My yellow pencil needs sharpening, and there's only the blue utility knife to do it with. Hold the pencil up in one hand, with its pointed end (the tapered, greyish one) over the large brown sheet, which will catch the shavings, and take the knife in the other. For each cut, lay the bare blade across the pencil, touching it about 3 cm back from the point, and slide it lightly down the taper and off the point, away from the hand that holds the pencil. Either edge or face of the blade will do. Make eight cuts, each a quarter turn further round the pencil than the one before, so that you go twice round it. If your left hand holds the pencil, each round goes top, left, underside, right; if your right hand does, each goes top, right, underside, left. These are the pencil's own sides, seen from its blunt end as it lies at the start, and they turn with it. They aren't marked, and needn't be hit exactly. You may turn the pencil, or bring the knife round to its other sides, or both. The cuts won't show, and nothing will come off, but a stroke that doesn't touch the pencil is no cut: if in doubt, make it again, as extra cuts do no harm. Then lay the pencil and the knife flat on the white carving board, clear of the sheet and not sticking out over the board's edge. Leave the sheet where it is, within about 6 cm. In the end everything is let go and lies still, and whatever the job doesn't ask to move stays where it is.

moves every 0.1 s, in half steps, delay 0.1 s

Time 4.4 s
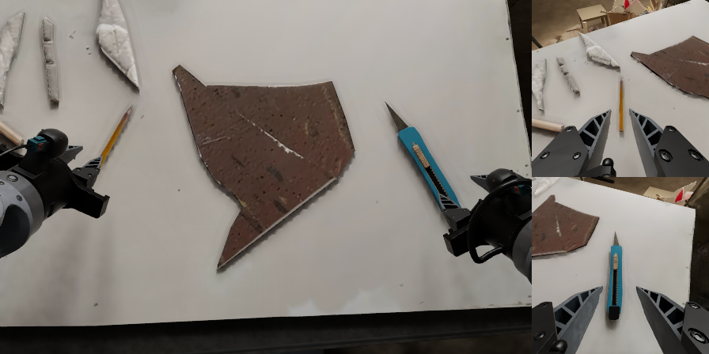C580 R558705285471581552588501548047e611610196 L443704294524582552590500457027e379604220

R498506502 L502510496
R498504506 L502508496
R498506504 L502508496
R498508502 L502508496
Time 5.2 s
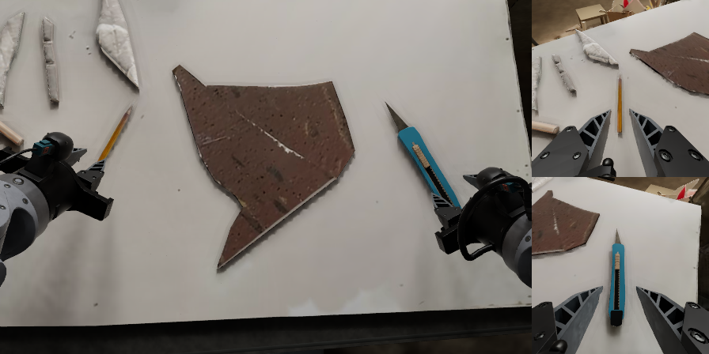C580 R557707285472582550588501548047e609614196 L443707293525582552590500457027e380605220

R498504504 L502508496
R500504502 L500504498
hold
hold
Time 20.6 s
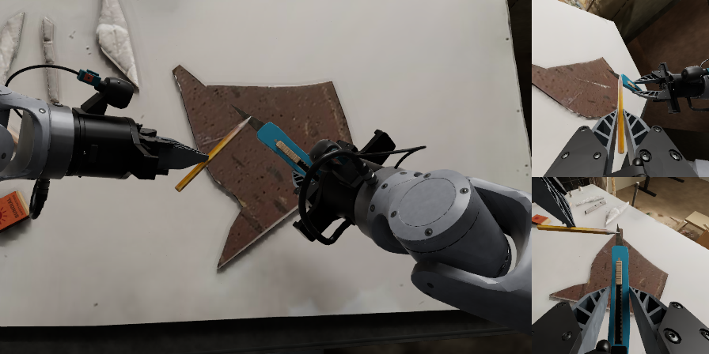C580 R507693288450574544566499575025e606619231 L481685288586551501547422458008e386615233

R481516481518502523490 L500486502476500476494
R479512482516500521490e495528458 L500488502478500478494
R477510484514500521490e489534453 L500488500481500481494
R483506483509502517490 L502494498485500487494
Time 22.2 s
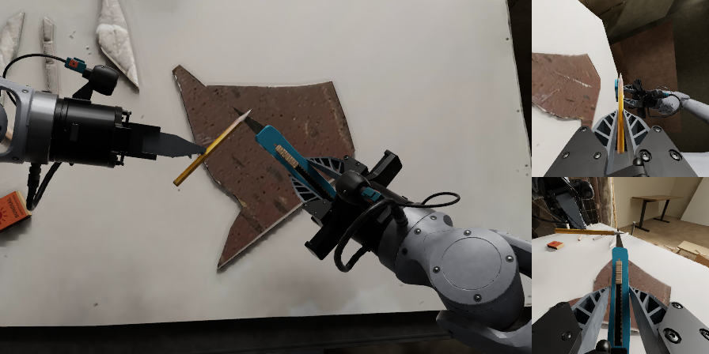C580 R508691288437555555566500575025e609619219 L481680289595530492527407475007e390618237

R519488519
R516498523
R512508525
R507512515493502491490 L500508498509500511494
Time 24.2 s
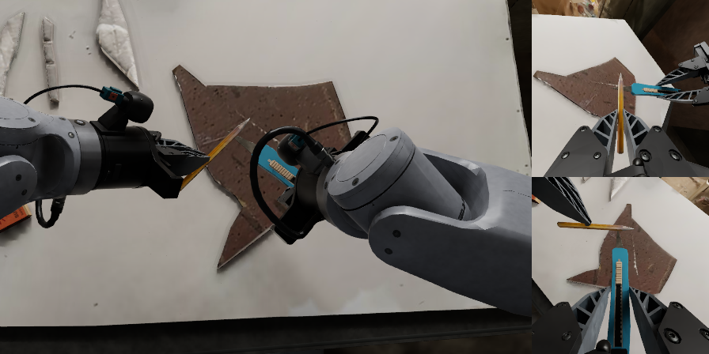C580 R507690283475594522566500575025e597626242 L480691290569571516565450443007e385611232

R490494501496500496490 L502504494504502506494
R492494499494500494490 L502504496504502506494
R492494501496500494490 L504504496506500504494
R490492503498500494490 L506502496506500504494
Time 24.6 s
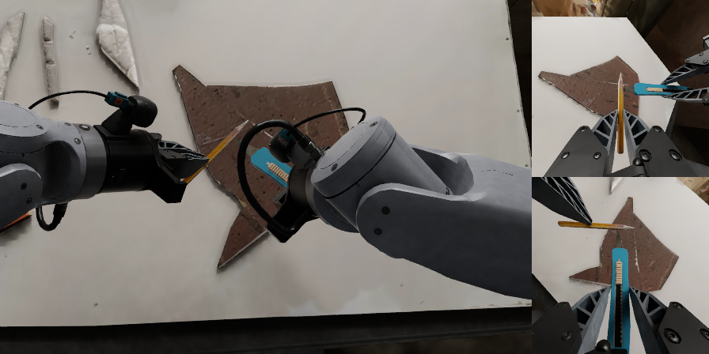C580 R506689283479596518566500575025e594625247 L480692290565573519567456441007e384612232

R492496499496500496490 L505504492504502504494
R490494499496498498490 L504504494
R494494502498500496490 L504502494502500502494
R494494502498500496490 L504502494
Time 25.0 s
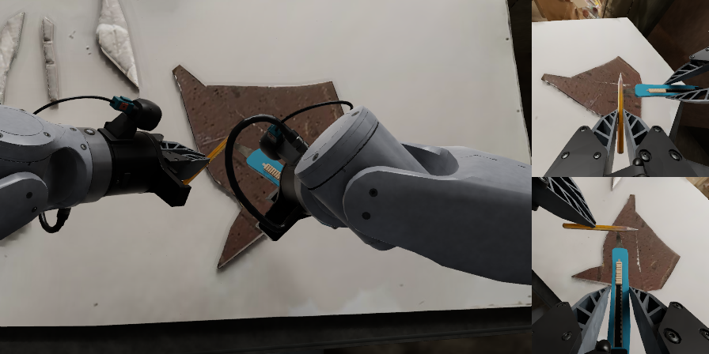C580 R505689282482597516566500575025e592624251 L480693290563575521569459440007e385612231

R492494499 L505502492502502502494
R492494501498500498490 L502504496
R494496502 L504502494
R496498504 L504500496
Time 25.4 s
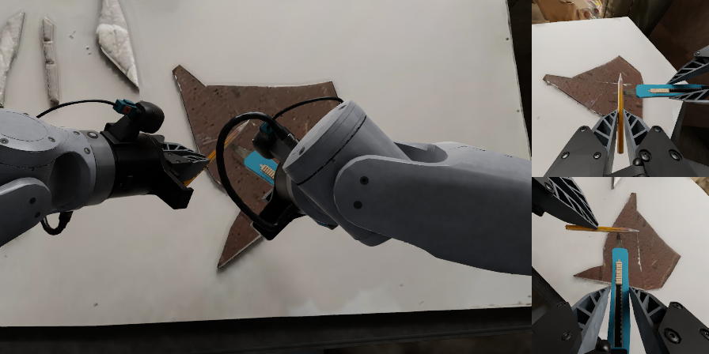C580 R504688282484598514566500575025e591624253 L480693289562575522569461439007e385612231

L504500496
L504500496
L504500496
L504500496
L504500496
L502500496
hold
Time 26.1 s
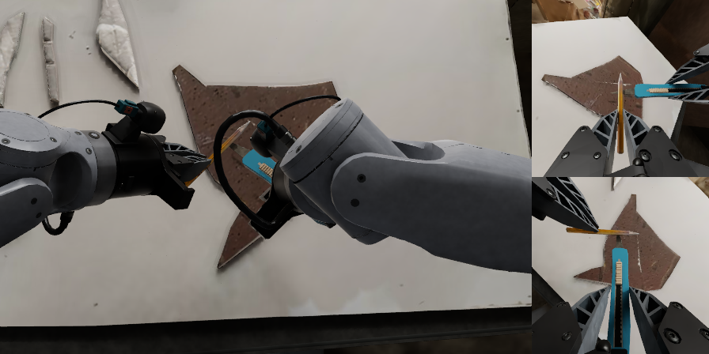C580 R503688282484598514566500575025e590624253 L481693289562575521569461439007e385612231

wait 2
R500494504 L500502498502498502494
R501490508
R505492514
R511494517
R514496521
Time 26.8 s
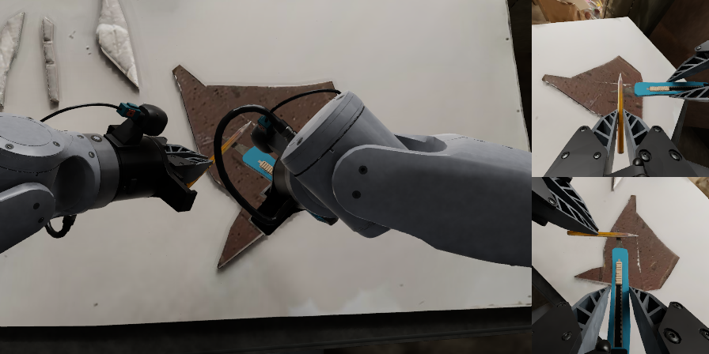C580 R504687283483598513566501575025e591622254 L481693289562575523569462439007e385612231

R516496523
R516494521
R514492521
R516492525
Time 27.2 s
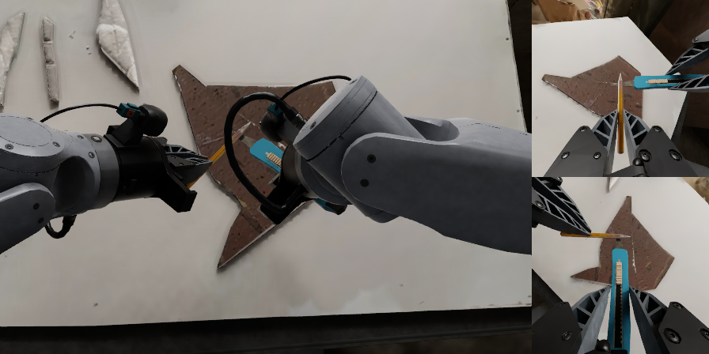C580 R506686285483598512566502575025e592618256 L481693289562575523569462439007e385612231

R518490531
R518490529
R516492523
R518494523
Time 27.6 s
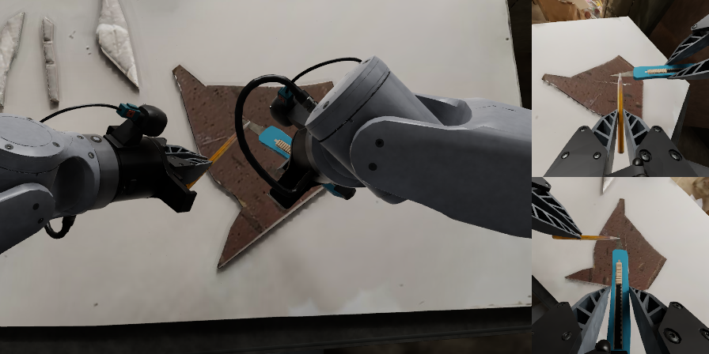C580 R509685290484598513566501575025e594614257 L481693289561576522569462439008e385612231

R518498521
R513494511509500509490 L500490500491500489494
R508488503519500519490 L500484500482500479494
R503492482520500526490 L495478512480500476494
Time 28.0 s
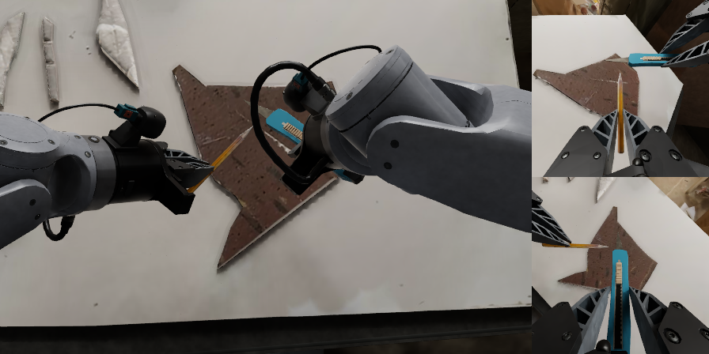C580 R510683294476595521566499575025e598612252 L481692287568572516565451442008e385612231

R502500472520502526490e547518413 L497476514480500476494
R501508466520502526490e539520411 L499476514480498474494
R497518462518500525490 L499476512480498472494
R497520462518500525490 L497478510480498474494
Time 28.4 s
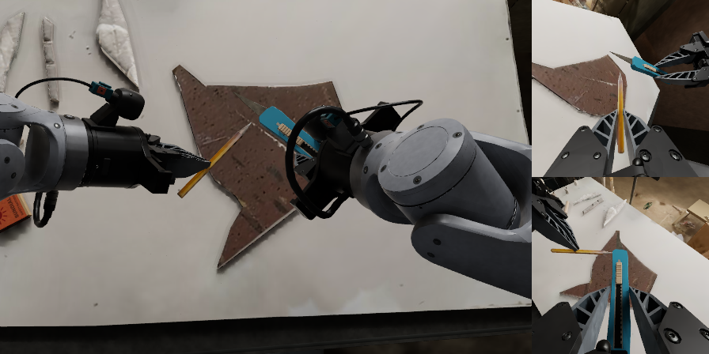C580 R508682290458583538566499575025e606613238 L481688287580559505554431452008e385612233

R497518466518500525490 L499478510478498474494
R494518467518500523490e515506439 L501476510478500474494
R492518471518500523490e508516442 L501478510480500474494
R490524469514500521490 L501482508482500477494
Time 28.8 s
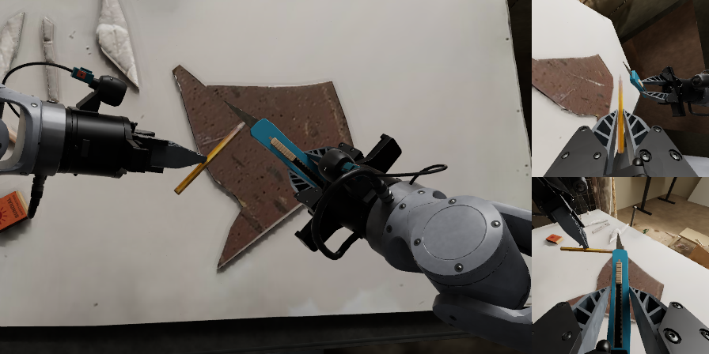C580 R505683287444565551566499575025e610613228 L481683288590543496539415466008e387615235

R490526471513500519490 L502484506484500479494
R488522479509500515490 L502488506489498485494
R487522483505498508490e490530469 L502492506493498491494
R490518495e488532469 L502494502496500496494
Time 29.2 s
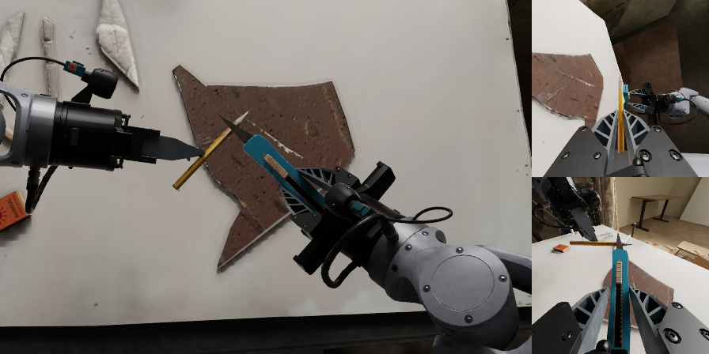C580 R503687284437554556566499575025e609616223 L481681289594532493530408474008e389617237

R498524500 L504498500
R504516506 L504498500
R511510511 L506494500
R515508515 L506492500
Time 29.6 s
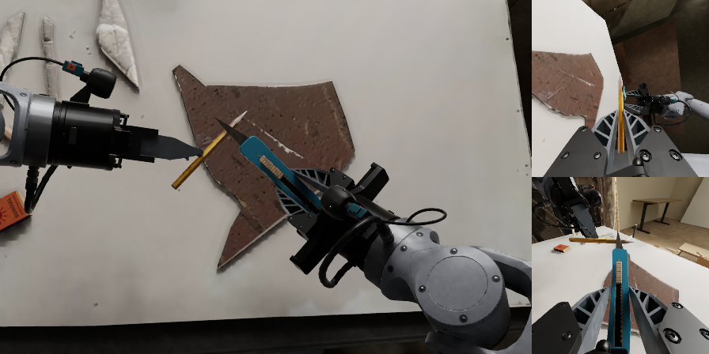C580 R503689285436553556566500575025e608620220 L480682289594532493530408475008e389617237

R517506517e499504490 L504494500
R517508519e499506488 L504494500
R513512515 L504496500
R511512515 L504496500
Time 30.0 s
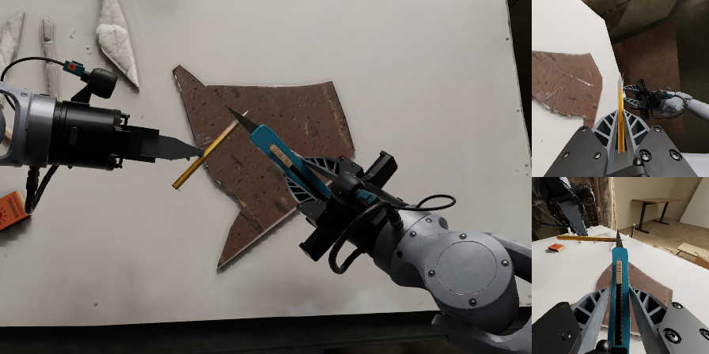C580 R506690288437554556566500575025e608620219 L481681288594532493530408475007e389617237

R513512517 L504494500
R515510519 L504494500e499492508
R515510519 L502496502e499492510
R517500517
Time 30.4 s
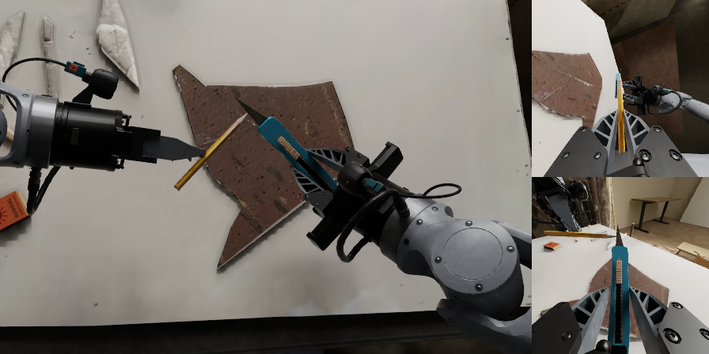C580 R508693292437554556566500575025e608620220 L481681288595531493529408475007e389617237

R517488515
R516478505493500491490 L498506502509500509494
R513474493485500481490 L498514502517500519494
R506474494491500485490 L498508500513500515494
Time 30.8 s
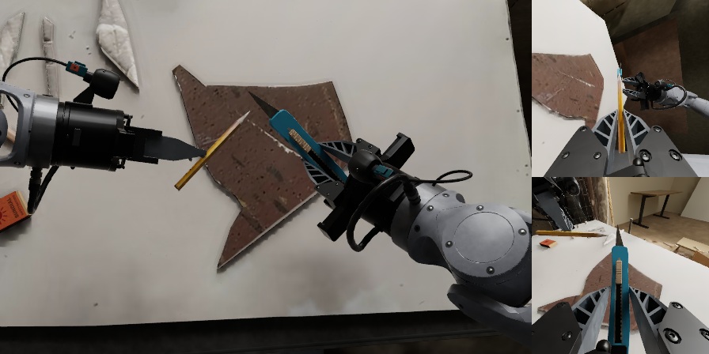C580 R511690292441562552567500575025e609618221 L481683288592538495535411470007e388615237

R497476492487500485490 L500506504515500515494
R495482486480500478490 L498514504520500522494
R486476495491498487490 L500504502515502515494
R484480495491498487490 L500506502515502515494
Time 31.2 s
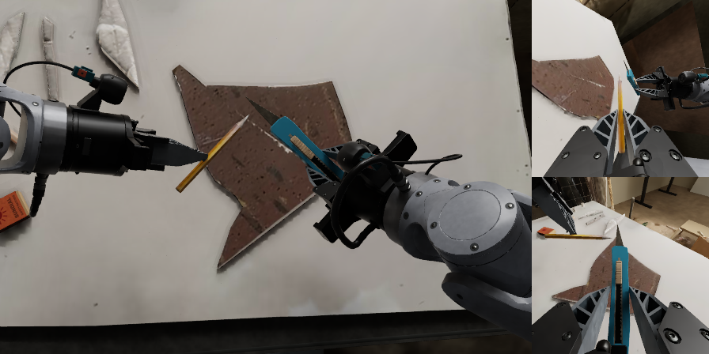C580 R511687290449573545567500575025e608618223 L481685288587549499545419461007e386613235

R487490487481498481490 L498514504520500522494
R480484495489498487490 L500508502515500515494
R480484499491500489490 L500506500513500513494
R483490493487500485490 L498510502515500517494
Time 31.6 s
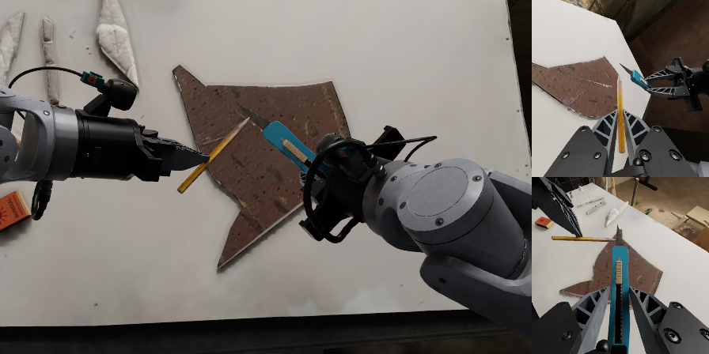C580 R510687287460584536567500574025e605623228 L481688289580559505554431452007e385611234

R478484496489498487490 L500510498515500515494
R482486499492498493490e481510535 L500506500511500509494
R484490501494500494490e490488549 L500506498507500509494
R492494501493500487490 L498510500509500513494
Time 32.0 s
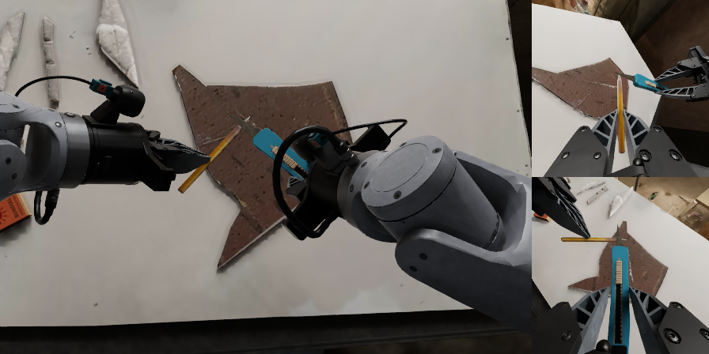C580 R507685285467590529567501574025e600626234 L481689289575565511560440447007e385611233

R490490503493498489490 L500508498509500511494
R490490503495498492490 L500508496507500509494
R492492503497498492490 L498508496507500509494
R490494501497498492490e485486541 L498508498507500509494
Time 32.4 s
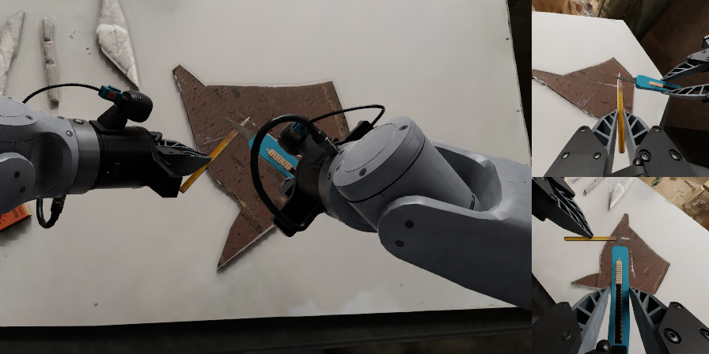C580 R505684285474594522567501575025e597624244 L481691289569570516564449443007e384610233

R492496501497498492490 L498508498505500508494
R492496503496498494490 L500506498506500506494
R492498499494500494490 L500506496506502506494
R492498499494500494490 L500506496506502506494
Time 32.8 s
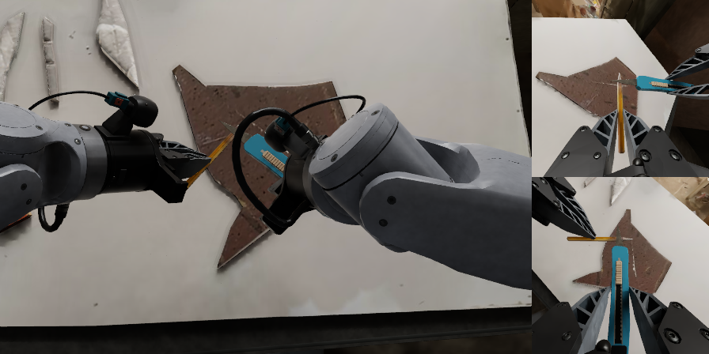C580 R504684284479596519567500574025e594623249 L481692289566573518566454441007e384610232

R490496499496498496490 L500506498506500506494
R494496500498498496490 L500506498504500504494
R494500498496500496490 L500504496502500504494
R494502498 L500504498504500504494
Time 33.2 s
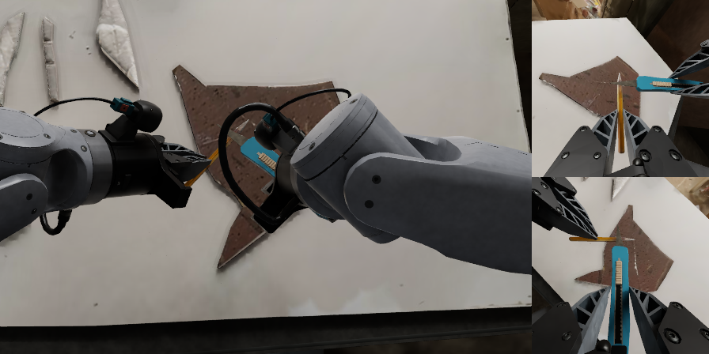C580 R503684284482597516566500575025e591622253 L481693289563574521568458440007e384611232

R494502498498500496490 L502504498504500504494
R494502496496500496490e488490521 L500506498504500504494
R494500500e493488516 L502502496
hold
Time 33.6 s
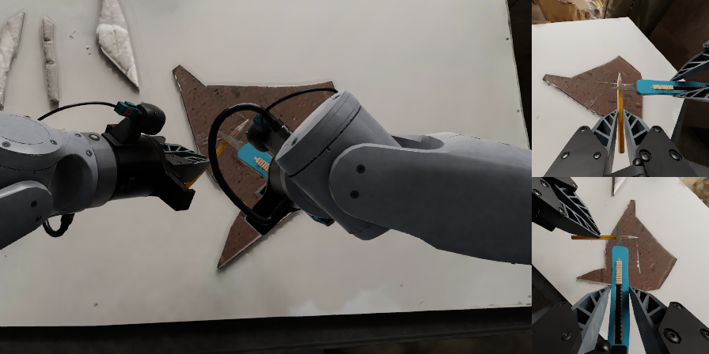C580 R502684283484598514567500575025e590622256 L481693289562575522569461439007e384611232

hold
hold
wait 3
R506510500 L500502500
R512522501 L498502502
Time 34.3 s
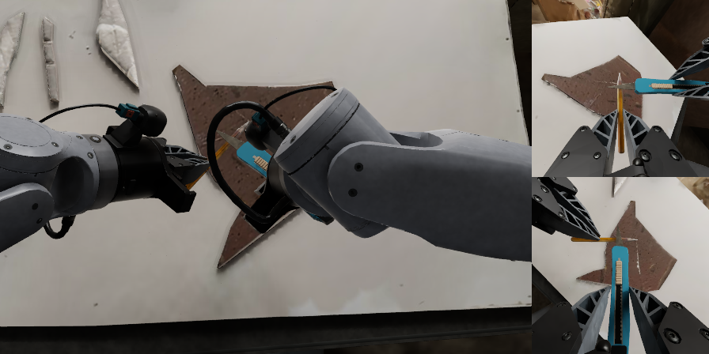C580 R502685284483598515566500575025e590621256 L481693289562575522569462439007e384611232

R512520497
R512510501
R513504509
R517506513
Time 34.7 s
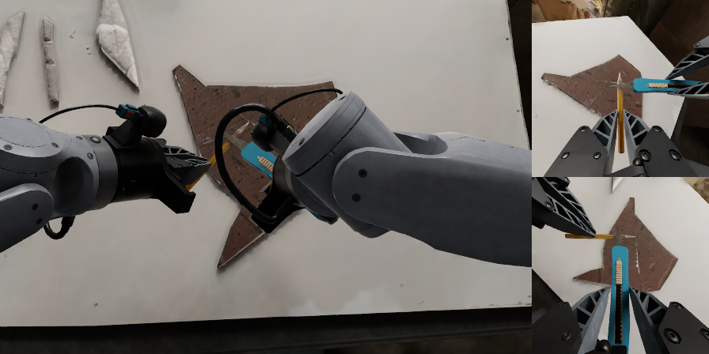C580 R504687284483598514566501575025e591622254 L481694289562576522569462439007e384611232

R517506513
R521506514
R521508516
R523510516
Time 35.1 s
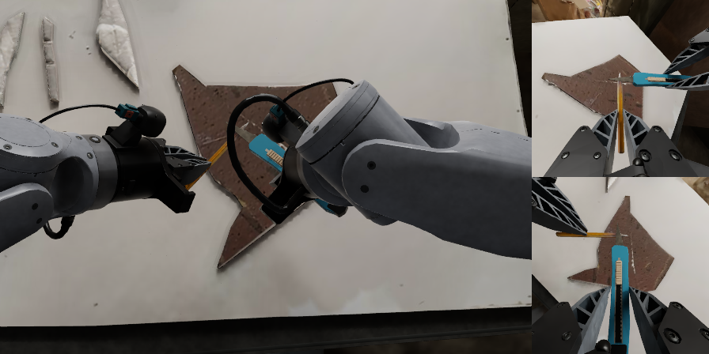C580 R507688287483598514566501575025e593619254 L481694289562576522569461439007e384611232

R521510514
R521508514
R521508514
R521506516
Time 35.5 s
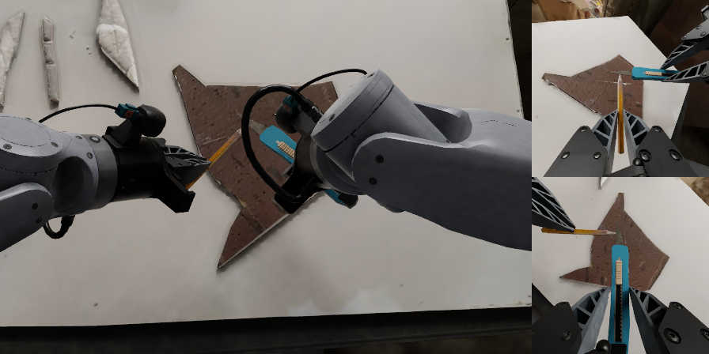C580 R510690289483598514566501575025e595617254 L481694289562576522569462439007e384611232

R521502518
R515510509510500507490 L502494498491500491494
R512520499519500517490 L502486498483500483494
R511522481507500513490 L494492506489500489494
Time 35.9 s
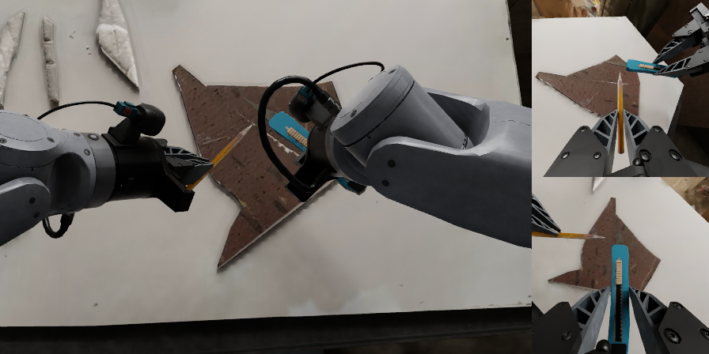C580 R512691293476595522566499575025e598615250 L482692288567572517566453441007e384611232

R508520477509500513490e524520442 L492490505487500485494
R491514483520500524490e527524428 L496484502478498476494
R488522467518502527490 L492484505476498476494
R488518469518500525490 L496484506478498476494
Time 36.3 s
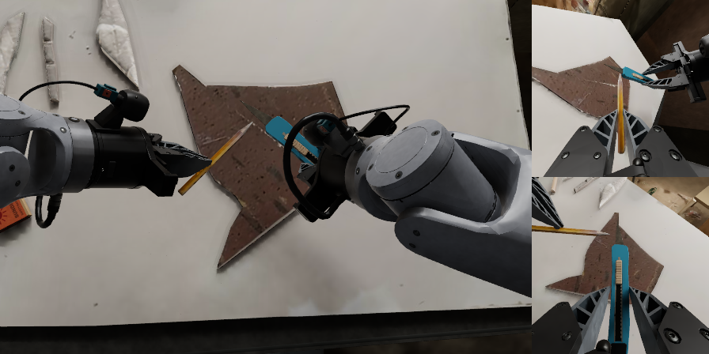C580 R510694291463586534566499575025e604617239 L481688288577563508557436449007e385611233

R486514473518500525490 L496484506478498476494
R486514477520500526490e512514443 L496484502476500474494
R484514479518500523490e504524442 L498484504476500474494
R482518477516502523490 L498486504476498476494
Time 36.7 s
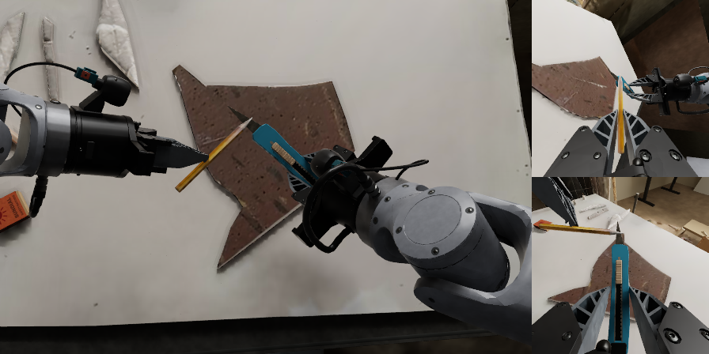C580 R506694288447570548566499575025e606619230 L481684288588547498543418461007e387613235

R479512480516500523490 L498488502478498478494
R477508480514500521490 L498492500481500481494
R483502483511500515490e493524461 L498496498485500487494
R487498485505500508490e493524459 L498500498489500491494
